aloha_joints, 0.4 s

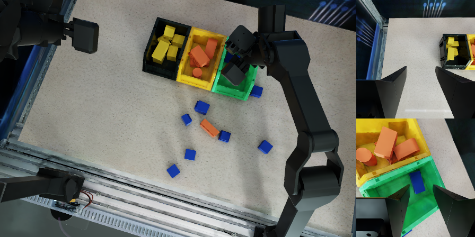R joints 20 131 117 -48 -5 -44, 519 -101 113, 42 24 -88, 85 -45 28, 39. L joints 3 90 94 -60 2 4, 394 323 262, 56 -1 -83, -2 -100 0, 49. Camera 150 0 750, 19 5 -98, 26 -97 0
[0.058, 1.568, 1.638, -1.042, 0.040, 0.065, 0.57, 0.353, 2.279, 2.041, -0.833, -0.081, -0.771, 0.45]

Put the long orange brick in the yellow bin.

[0.058, 1.568, 1.638, -1.042, 0.040, 0.065, 0.59, 0.369, 2.139, 2.014, -0.941, -0.049, -0.723, 0.47]
